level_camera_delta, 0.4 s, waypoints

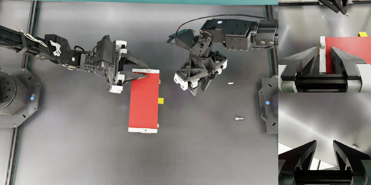R 168 712 194, 3 90 -43, 84 21 49, 30. L 2 708 250, 97 24 -6, -6 0 -100, 24. Camera 812, -1 97 25, 100 1 0

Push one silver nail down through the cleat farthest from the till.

R601543428524408500499 L485492502500499498501
